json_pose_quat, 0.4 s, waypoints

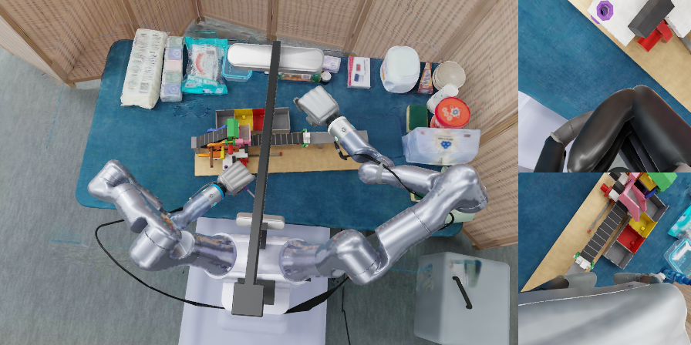R 430 -104 291, 6 28 -96, 69 68 24, 20, tips -11 101 115, -23 126 133, -28 81 85, -45 82 78, -63 85 73. L 246 71 79, -4 -22 -97, 74 -67 12, 14, tips -6 94 115, 14 113 144, 16 84 79, 34 89 74, 51 87 66. Camera -70 -10 1304, 29 3 -96, 9 -100 0
{"right": {"position": [0.430, -0.104, 0.291], "rotation": [0.025, -0.373, -0.916, -0.144], "gripper": 0.020, "thumb": [-0.011, 0.101, 0.115], "index": [-0.023, 0.126, 0.133], "middle": [-0.028, 0.081, 0.085], "ring": [-0.045, 0.082, 0.078], "little": [-0.063, 0.085, 0.073]}, "left": {"position": [0.246, 0.071, 0.079], "rotation": [0.093, 0.910, 0.398, -0.063], "gripper": 0.014, "thumb": [-0.006, 0.094, 0.115], "index": [0.014, 0.113, 0.144], "middle": [0.016, 0.084, 0.079], "ring": [0.034, 0.089, 0.074], "little": [0.051, 0.087, 0.066]}}

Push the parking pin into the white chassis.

{"right": {"position": [0.429, -0.104, 0.290], "rotation": [0.026, -0.373, -0.916, -0.144], "gripper": 0.025, "thumb": [-0.010, 0.101, 0.114], "index": [-0.023, 0.125, 0.133]}, "left": {"position": [0.256, 0.080, 0.093], "rotation": [0.071, 0.925, 0.373, 0.005], "gripper": 0.000}}
